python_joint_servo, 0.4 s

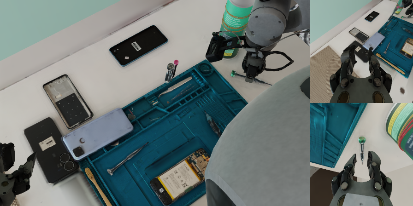R joints -13 -30 -14 -102 -14 13 65, 325 -291 26, -4 -2 -100, 59 -81 0, 33. L joints -1 -9 40 -96 32 -21 28, 399 302 159, 57 -70 -42, -77 -63 1, 34. Camera 29 236 858, 39 -28 -88, -58 -82 0
right.servo_j([-0.222, -0.518, -0.239, -1.787, -0.251, 0.223, 1.126])
right.gripper.move(0.033)
left.servo_j([-0.013, -0.163, 0.692, -1.676, 0.567, -0.368, 0.496])
left.gripper.move(0.034)

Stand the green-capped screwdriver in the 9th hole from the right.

right.servo_j([-0.238, -0.531, -0.246, -1.763, -0.258, 0.217, 1.104])
right.gripper.move(0.034)
